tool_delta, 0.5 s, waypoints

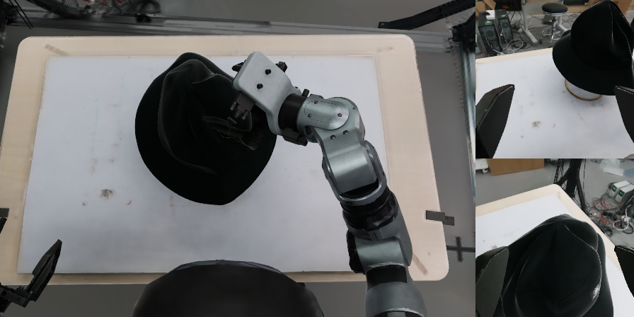R -18 502 246, -78 43 45, 48 -3 87, 81. L -281 532 51, 36 27 90, 93 -5 -36, 82. Camera 860, 0 96 29, 100 0 0

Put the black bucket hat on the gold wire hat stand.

R498501499500500501501 L500500500
